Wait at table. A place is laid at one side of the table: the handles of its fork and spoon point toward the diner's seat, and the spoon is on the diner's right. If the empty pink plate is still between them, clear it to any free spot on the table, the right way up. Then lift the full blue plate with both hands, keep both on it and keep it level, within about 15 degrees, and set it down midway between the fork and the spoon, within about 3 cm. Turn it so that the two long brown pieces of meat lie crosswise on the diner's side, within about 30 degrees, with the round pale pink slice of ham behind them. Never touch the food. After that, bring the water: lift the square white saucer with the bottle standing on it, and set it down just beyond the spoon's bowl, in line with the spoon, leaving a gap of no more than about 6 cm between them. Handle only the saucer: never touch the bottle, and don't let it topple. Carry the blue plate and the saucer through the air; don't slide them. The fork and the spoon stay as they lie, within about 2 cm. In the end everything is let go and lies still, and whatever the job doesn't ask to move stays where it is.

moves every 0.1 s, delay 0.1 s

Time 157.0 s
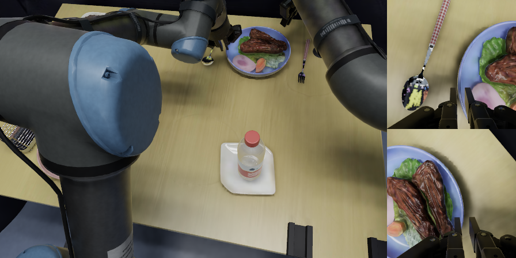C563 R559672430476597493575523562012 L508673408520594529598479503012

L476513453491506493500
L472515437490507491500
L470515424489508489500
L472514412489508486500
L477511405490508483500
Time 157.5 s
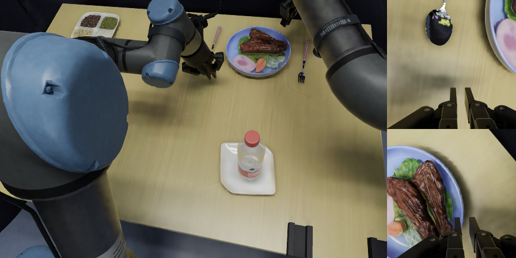C563 R559672430476597493575523562012 L496680378536593510593464496012

L484507401491507481500
L490503401493505480500
L496499405494503479500
L502496413496501480500
L506495425498500482500
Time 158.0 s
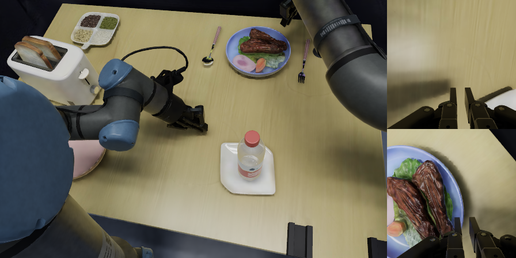C563 R559672430476597493575523562012 L492681334564577496577436496012

L508495438499499485500
L507495455500499489500
L505496473500499493500
L502498489500500497500
L500500498
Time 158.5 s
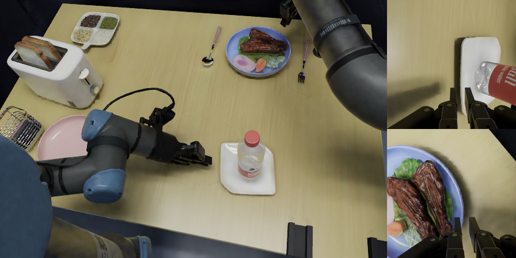C563 R559672430476597493575523562012 L494679315575566496566425497012

hold
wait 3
R499500499
R497500496500502501500
R494499493500504503500
R492495491500506504500
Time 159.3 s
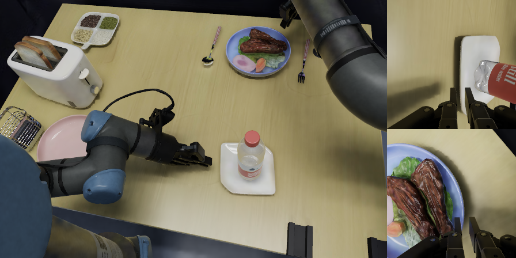C563 R557673428474596493576525560012 L494679315575566496565424497012

R491495488500507505500
R491495483500508506500
R490494478500508507500
R490495474499509507500
R490495469498510507500
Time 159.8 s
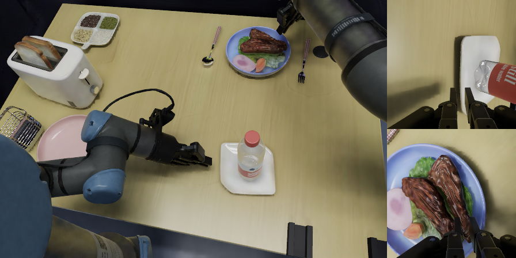C563 R554673420465594496580532551012 L494679315575566496566424497012

R490495463498510508500
R490494457498510509500
R490494452498511509500
R491495446497511509500
R492495440497511509500
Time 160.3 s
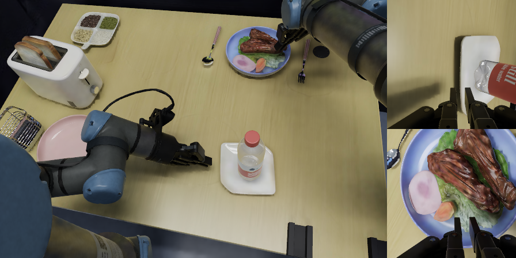C563 R549672400453588499582545535012 L494679315575566496566425497012

R492495436496510510500
R493495432496510510500
R494495429496510510500
R495495426496509509500
R496494425495509509500
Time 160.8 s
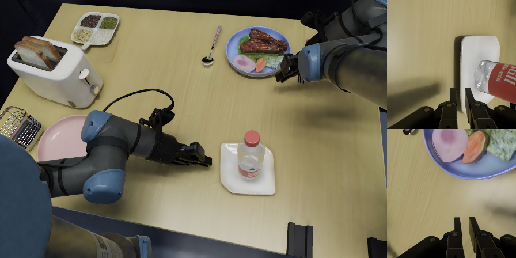C563 R546671364439579502578560517012 L494679315575566496566425497012

R497494425495508509500
R498494427495507509500
R498495429496506508500
R498495433496506507500
R499495437496506507500
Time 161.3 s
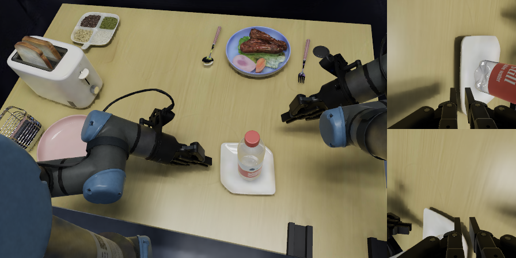C563 R545670334430572503572570505012 L494679315575566496566425497012

R499495444497504506500
R499496452497503505500
R499496462498503504500
R499497472498502503500
R500497483
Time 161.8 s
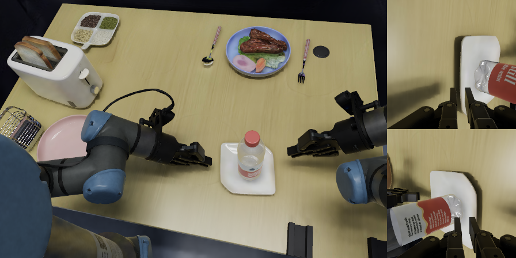C563 R545669313425566503566575497012 L494679315575566496566425497012

R500498493
R500498498
hold
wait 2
R498505500 L501501499
R497511500 L502502499
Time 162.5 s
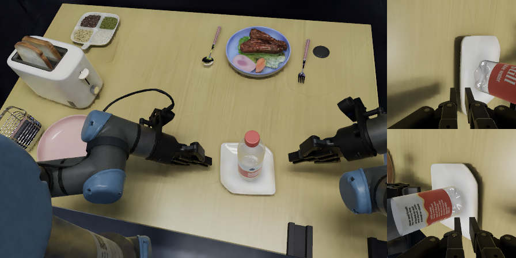C563 R545669312425566503566575497012 L494679315575566496566425497012

R496512500 L503502498
R497512500 L503502497
R497514500 L504502497
R497513500 L503502498
R497513500 L504502498
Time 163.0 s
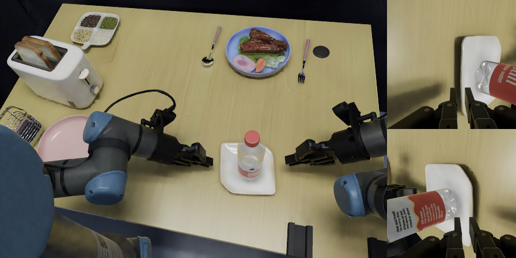C563 R543675312425566503566575497012 L495680315575566496566425497012

R496513500 L503502498
R497513500 L503502497
R497512500 L503502497
R497514500 L504502497
R497513499 L504501498
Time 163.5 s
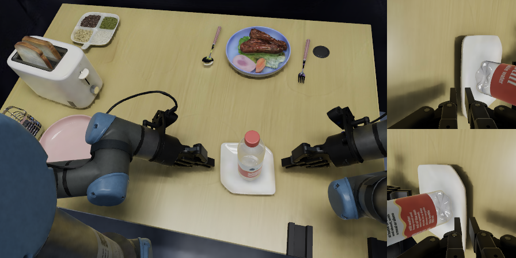C563 R542680312425566503566575497012 L496681314575566496566425497012

R493511500 L507504498
R490509500 L510507498
R488509500 L512509498
R489508500 L512507498
R490506500 L511506498
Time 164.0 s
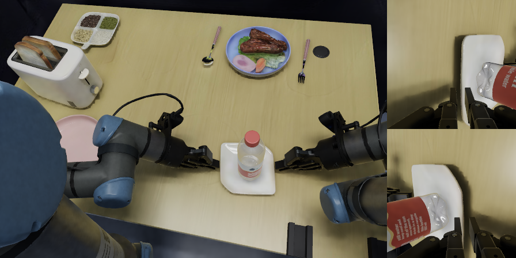C563 R538684312425566503566575497012 L500684314575566496566425497012

R490506500 L510504498
R493504500 L508503499
R494504500 L507502499
R496502500 L505501499
R496502500 L503501499
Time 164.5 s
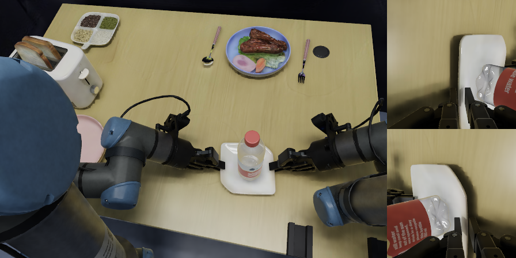C563 R535686312425566503566575497012 L503686314575566496566425497012

L502500499
hold
R500500500500501500488 L501499499500500500488
R500500500500501500488 L501500499500500500488
R500500500500500500488 L501499499500500500490
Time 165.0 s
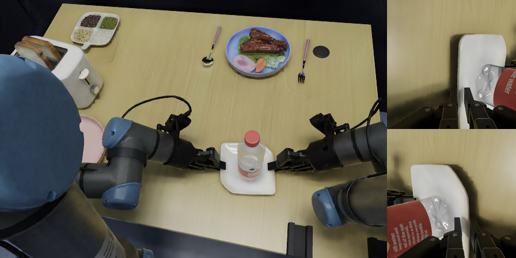C563 R535686312425566504566575496009 L503686314575566496566425497008

R499499500500499500492 L501499499500500500492
R499497500500500501492 L501497499500500500492
R499495500500500501492 L501496499500500500492
R499491501 L501492499
R499488501 L501490499
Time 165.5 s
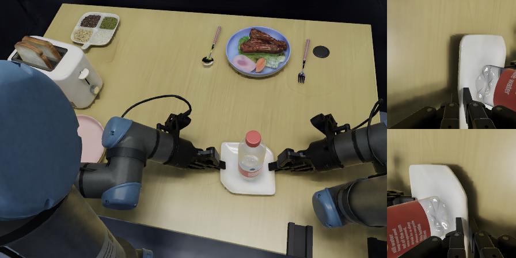C563 R535685312425566503566575496009 L503685314575566496566425497008

R499486501 L501488500
R499486501 L501488499
R499486501 L501487499
R499486501 L500487499
R499490501 L501492499
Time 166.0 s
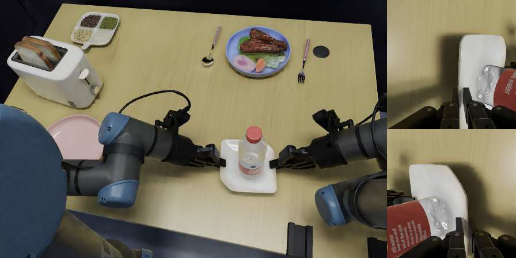C563 R535680312425566503566575496009 L503679314575566496566425497008

R499495501 L501496500
R500498501 L501500500
R499498501
R499498501
R499498501
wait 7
R499498501 L500500501
R498498502500501500492 L499500502500501499493
R497498504500502500492 L498500505500502499493
R495499506501503500492 L497500507500503500493
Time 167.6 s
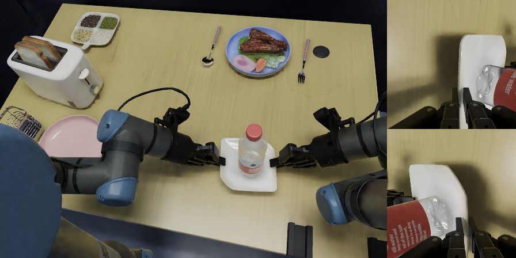C563 R534679312425566504566575495009 L503678315575566496565424496008

R494499508501503500492 L496500510500504500493
R493500509500504500492 L494500511500504500493
R492499510500504500492 L494500513500505499492
R492500510500505500492 L494500514500505500492
R492500510501504500492 L494500514500505500492
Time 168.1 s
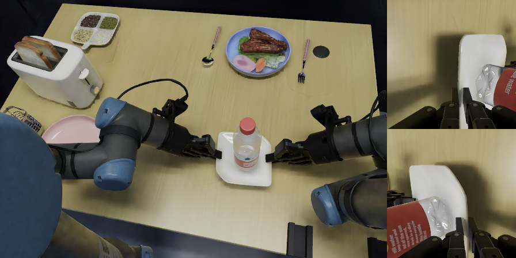C563 R532679316425566509565575491009 L501678320575566491565424492008

R492500509500504500492 L494500513500504500492
R492500509500504500492 L494500513499504500492
R492500510500505500492 L494500514499504500492
R491500510500504501492 L493500515500505500492
R492500510500504500492 L494500513500505500492
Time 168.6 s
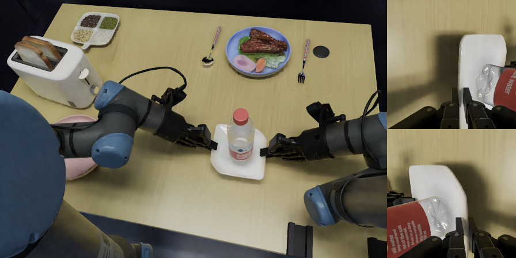C563 R528679321426566515565575487009 L498678327574566485565425487008

R492500509500504500492 L494501513500505500493
R492500510500505500492 L494501513500504500493
R491500510500505501492 L493501514500504500493
R491499510500504500492 L493500514500504500492
R492499510501504500492 L494500514499505500493
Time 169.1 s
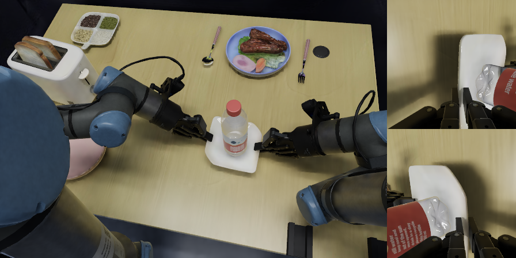C563 R525679325427566520563575482009 L495678333573566480564425483008

R492499510501504500492 L494500514499505500493
R491500510500505500492 L494501514500505500493
R491500510500504500492 L494501513500504500492
R492500510500505500492 L494501513500505500493
R492499510501504500492 L494500514499505500493
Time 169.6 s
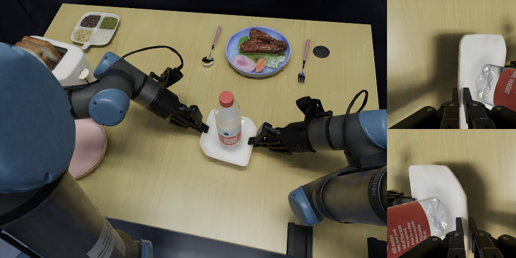C563 R522679329429566525562575478009 L492678340571566475562425478008

R491500510500505500492 L493501514499505500493
R491500510500504500492 L494501513500504500493
R491500510500505500492 L494501513500505500492
R492500511500505500492 L494500513500505500493
R491500511500505500492 L493501514499505500493
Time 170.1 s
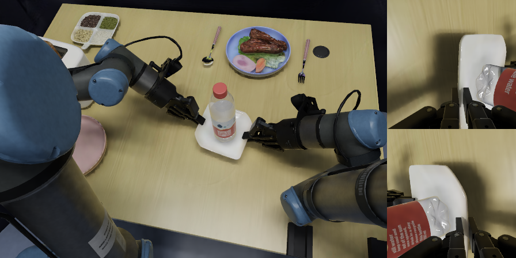C563 R518679334431566531560575473009 L489678347569566469560425473008

R492500510500504500492 L494501513499504500493
R492500510501504500492 L494501513499505500493
R491500511501505500492 L494501513500505500493
R491500511500505500492 L493501514500505500493
R492500511500505500492 L494501513500504500493
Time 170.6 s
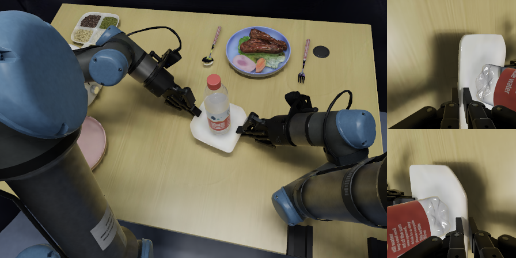C563 R514679338434566536558575469009 L487678353566566465558425469008

R492500511500504500492 L494501513499505500493
R491500511500505500492 L494501513500505500493
R491500511500505500492 L494501514500505500493
R491500510500505500492 L494501513500505500493
R491500510500505500492 L494501513499505500493
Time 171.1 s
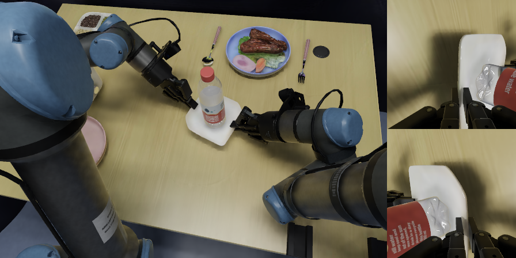C563 R511679343437566540556575464009 L484678360564566460555425464008

R491500511500505500492 L494501514499505500493
R491500511500505500492 L494501514500505500493
R491500511501504500492 L494501513500505500493
R491500510500505500492 L494500513500505500493
R491500511500505500492 L494501514499505500493
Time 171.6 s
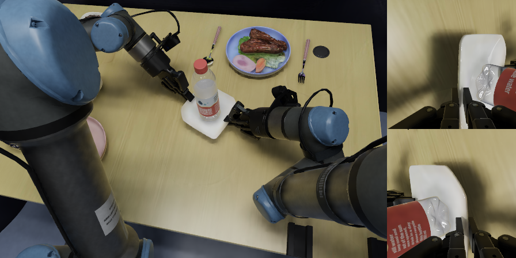C563 R506678347440566545553575461009 L481678366561566455552425461008

R491501512500505500492 L495501514500505500492
R492501511500505500492 L495501513500505500493
R492501511500505500492 L495501513500505500493
R491500511500505500492 L495501513499505500493
R491501512500505500492 L494501514499505500493
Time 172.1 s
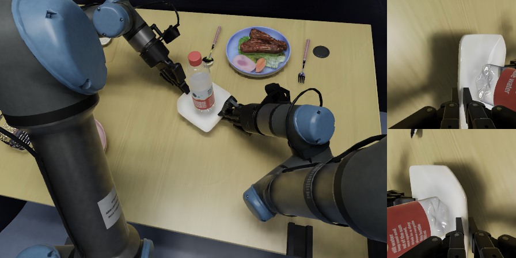C563 R503678353443566550549575457009 L479678373557566451549424457008

R491501511500505500492 L494501512499505500493
R491502511500505500492 L495502513500506500493
R491503511500505500492 L495503513500506501493
R491504511500505500492 L495504513500506501493
R492504510500505500492 L495504512499505500493
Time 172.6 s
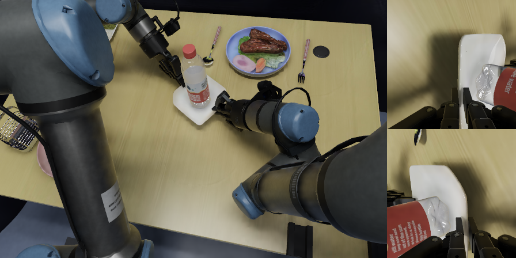C563 R498679357447566554546575453009 L477679380552566446546425453008

R492506510500505500492 L495506511499504500493
R492507510500505500492 L495507511499504500493
R493508510500504499492 L496509510500504500493
R494507509500503499492 L497508509500504500493
R495507507500503500492 L497508507500503500493
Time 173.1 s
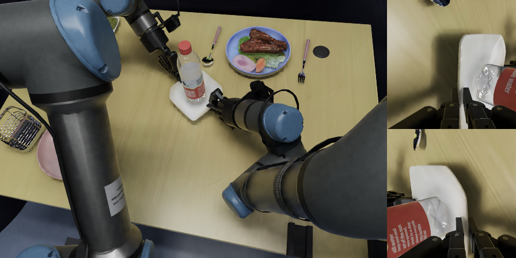C563 R495682362451566557543575450009 L475681386549566443543425450008

R495506505 L497506505499503500493
R498506503 L499506502
R499506502 L500506500
R500506501 L500506499
R501505501 L500505499
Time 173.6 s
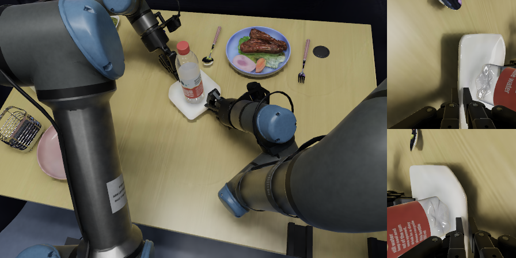C563 R494684363452566558541576449009 L474684387548566442541424449008

R501504500 L500504498
R501503500 L500504498
R501503500 L500503498
R501502501 L500503499
R501501501500501500514 L500502499500500500514
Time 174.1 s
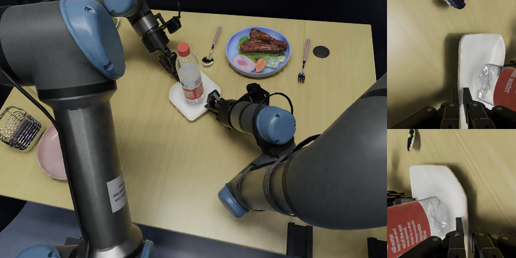C563 R494685363452566558541576449009 L474685387548565441541424449008

L500502499
R501500500
R500500499500499500496 L499500500500500500493
R501501497500499499490 L498500502500500500490
R503501496500500499490 L497500503500500500491
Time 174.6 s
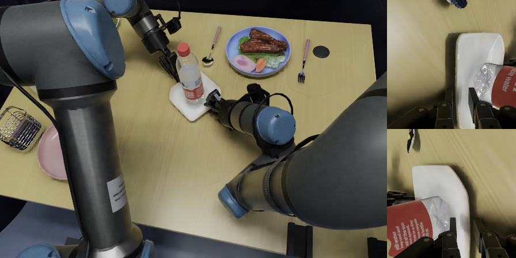C563 R494685363452566558542575449014 L474685387548565441541424449012

R505500495 L495499505
R505497495 L494499506
R506494493 L493497508
R506492492 L493496509
R507490492 L492494509
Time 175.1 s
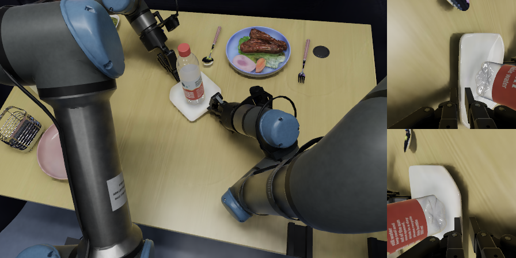C563 R497685359453566558542575449012 L471683390548565441541424449012

R506489492 L492492509
R507487492500500501506 L492490508500500500506
R506487492500500501506 L492490508500500500506
R506486494500500500518 L493489507500500500518
R505486495500500500513 L494488506500500500513
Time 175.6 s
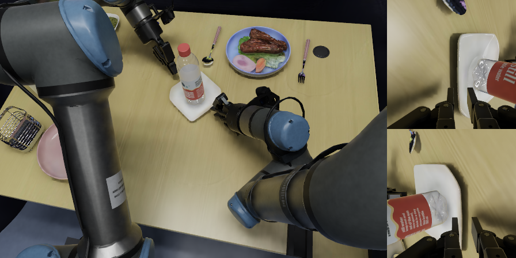C563 R499679356452566558542575449024 L469678394548565441541424449025

R504484496500500500522 L495487504500500500521
R503484496500500500511 L495486504500500500510
R503489498500501500510 L497490503500500501509
R502495499 L498495502
hold
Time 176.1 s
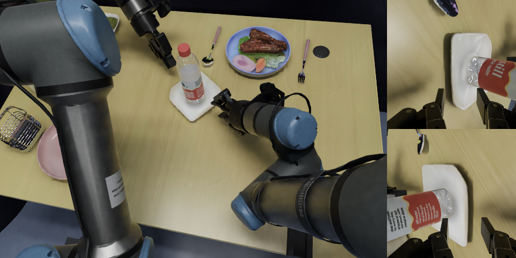C563 R500675355453566558542575449040 L467675395547565441542424450040

hold
hold
hold
hold
hold
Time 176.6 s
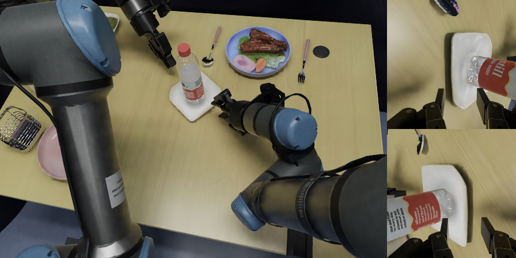C563 R500675355453566558541575449040 L467674395547566441542424449040

hold
hold
hold
hold
hold
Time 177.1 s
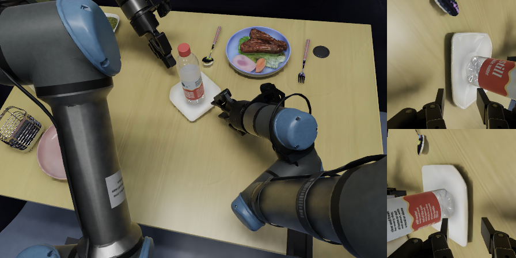C563 R500675355453566558541575449040 L467674395547566441542425449040

hold
hold
hold
hold
hold
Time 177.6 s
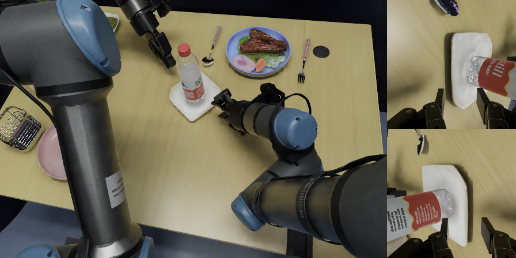C563 R500675355453566558541575449040 L467674395547566441542425449040

done
